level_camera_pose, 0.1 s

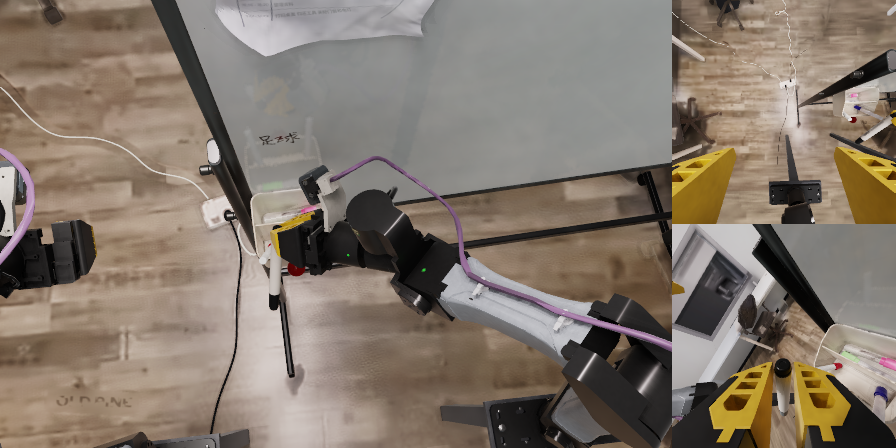R -76 813 232, -88 39 26, 46 64 61, 16. L -346 670 178, -3 89 45, 100 -2 9, 93. Camera 1914, 0 96 29, 100 0 0
R481703308412539526546564561016 L413668295497589545600498509093

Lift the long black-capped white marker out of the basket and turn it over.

R485696310410522537539578549000 L416668294501588548599493511092
